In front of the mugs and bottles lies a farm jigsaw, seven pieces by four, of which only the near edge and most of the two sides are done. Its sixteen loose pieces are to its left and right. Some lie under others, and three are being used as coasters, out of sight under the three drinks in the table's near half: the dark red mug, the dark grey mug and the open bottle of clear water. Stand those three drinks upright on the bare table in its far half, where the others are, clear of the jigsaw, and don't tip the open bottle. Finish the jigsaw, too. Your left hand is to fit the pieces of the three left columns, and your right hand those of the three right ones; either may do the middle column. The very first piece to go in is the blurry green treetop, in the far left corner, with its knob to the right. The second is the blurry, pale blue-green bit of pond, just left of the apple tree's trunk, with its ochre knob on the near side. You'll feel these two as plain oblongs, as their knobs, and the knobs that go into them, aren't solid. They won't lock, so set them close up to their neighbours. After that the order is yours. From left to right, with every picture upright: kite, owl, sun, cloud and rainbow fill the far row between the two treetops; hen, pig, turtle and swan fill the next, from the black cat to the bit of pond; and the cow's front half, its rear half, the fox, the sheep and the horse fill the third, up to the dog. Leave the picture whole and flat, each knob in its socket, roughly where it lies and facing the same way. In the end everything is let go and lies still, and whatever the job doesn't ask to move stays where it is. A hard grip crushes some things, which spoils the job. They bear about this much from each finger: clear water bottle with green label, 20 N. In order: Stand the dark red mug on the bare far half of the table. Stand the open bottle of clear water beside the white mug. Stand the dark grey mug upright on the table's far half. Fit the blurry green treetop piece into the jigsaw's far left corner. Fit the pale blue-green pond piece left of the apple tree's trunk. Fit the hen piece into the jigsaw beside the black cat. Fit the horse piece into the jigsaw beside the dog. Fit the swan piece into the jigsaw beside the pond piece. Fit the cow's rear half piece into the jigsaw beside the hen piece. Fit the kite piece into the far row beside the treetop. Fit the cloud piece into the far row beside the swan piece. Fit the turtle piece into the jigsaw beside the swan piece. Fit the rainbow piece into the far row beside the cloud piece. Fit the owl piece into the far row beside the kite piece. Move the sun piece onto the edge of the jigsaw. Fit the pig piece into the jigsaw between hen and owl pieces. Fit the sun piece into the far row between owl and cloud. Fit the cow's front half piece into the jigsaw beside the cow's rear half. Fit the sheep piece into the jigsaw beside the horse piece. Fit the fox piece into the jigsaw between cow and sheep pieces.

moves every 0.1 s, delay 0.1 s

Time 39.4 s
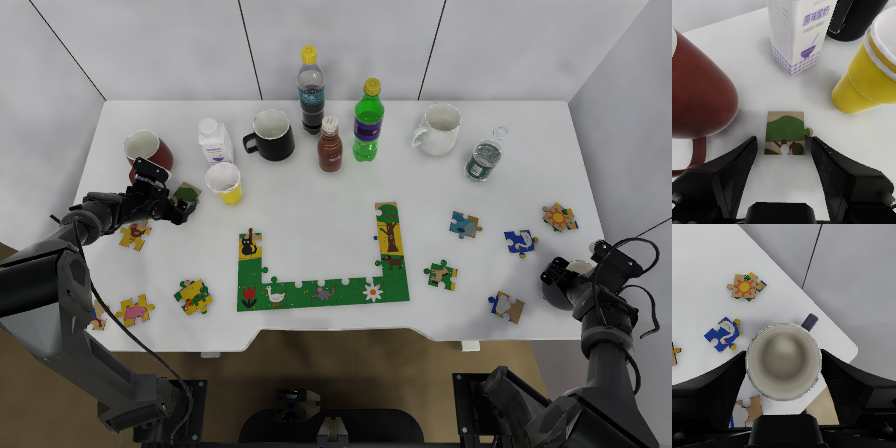C566 R617696304535583543578499437088 L410711354527581552588500453067

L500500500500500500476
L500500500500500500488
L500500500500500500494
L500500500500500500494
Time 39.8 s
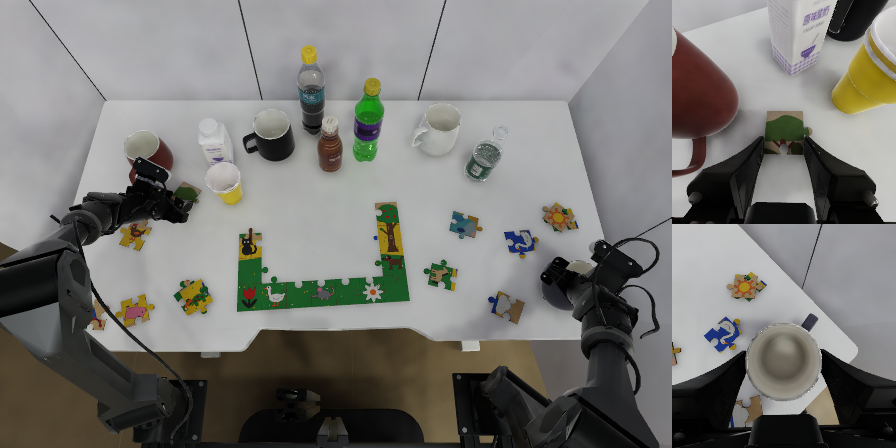C566 R617696304535583543578499437088 L410711354527581552588500453049

L500500500500500500495
L500500500500500500505
hold
L500487500
L500475500
L500476500
L500480502
L501487502
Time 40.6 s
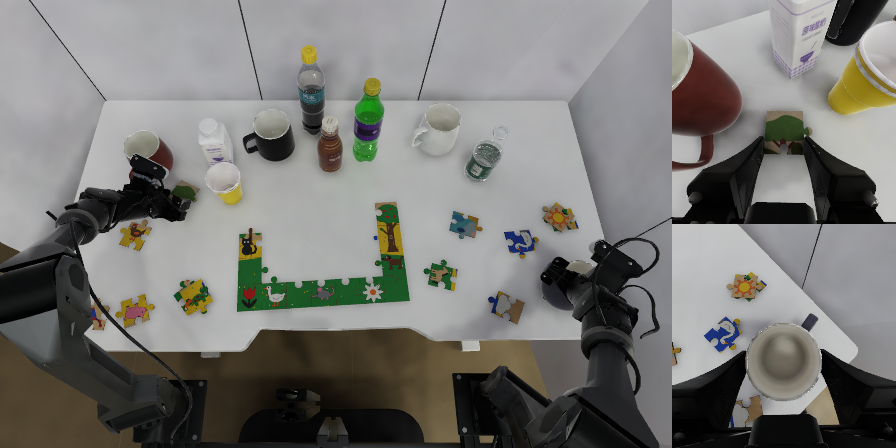C566 R617696304535583543578499437088 L410707353527582551589499454049

L501490502
L501490503
L501490503
L500492502
